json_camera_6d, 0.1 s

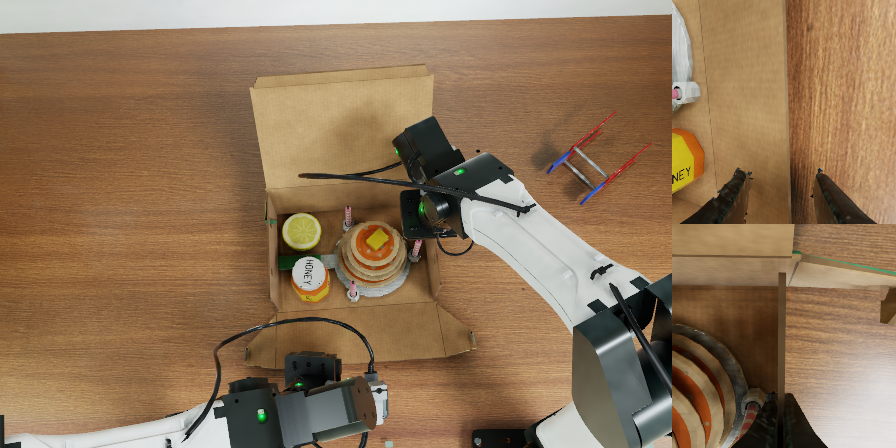R 143 -7 838, 3 11 99, 100 -8 -2, 2. L -9 208 784, 28 -9 96, 2 100 9, 34. Camera 867, -3 -36 -93
{"right": {"position": [0.143, -0.007, 0.838], "rotation": [-0.073, -0.991, 0.110, 0.997, -0.076, -0.025], "gripper": 0.002}, "left": {"position": [-0.009, 0.208, 0.784], "rotation": [0.960, 0.004, -0.281, 0.022, 0.996, 0.088], "gripper": 0.034}}

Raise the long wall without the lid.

{"right": {"position": [0.142, -0.007, 0.837], "rotation": [-0.073, -0.991, 0.110, 0.997, -0.077, -0.024], "gripper": 0.000}, "left": {"position": [-0.011, 0.199, 0.792], "rotation": [0.971, -0.026, -0.236, 0.067, 0.984, 0.165], "gripper": 0.034}}
